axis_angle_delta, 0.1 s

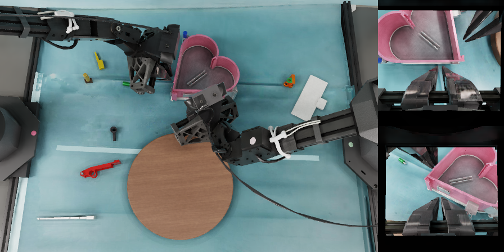R 92 4 41, 71 40 -59, 49 -87 1, 3. L 161 62 49, -9 -58 -81, -99 16 0, 7. Camera -184 37 815, 27 -3 -96, 2 -100 4

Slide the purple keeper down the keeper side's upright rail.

right position: -3.0 -1.9 1.1; rotation: 0.13 0.99 0.07 2.3; gripper: 3.9
left position: 0.3 0.8 -0.1; rotation: 0.82 0.08 0.57 0.5; gripper: 0.7
